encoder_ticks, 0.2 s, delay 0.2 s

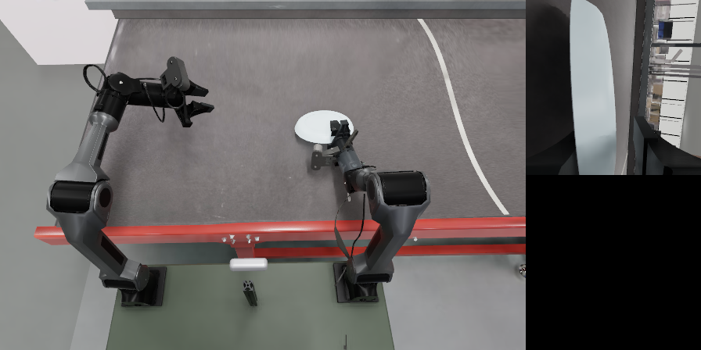R joints 1 100 -32 -8 -49 -85, 440 -270 83, 95 11 -27, 27 3 96, 36. L joints -6 102 -96 -53 65 87, 426 97 238, 33 -77 -54, 94 28 18, 45. Camera -150 -48 888, 47 0 -88, -2 -100 -1
2060,3190,1689,1961,1489,1082,36,1984,3207,956,1448,2788,3036,45

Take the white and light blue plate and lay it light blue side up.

2060,3146,1643,1908,1730,1132,63,1984,3207,956,1448,2788,3036,46
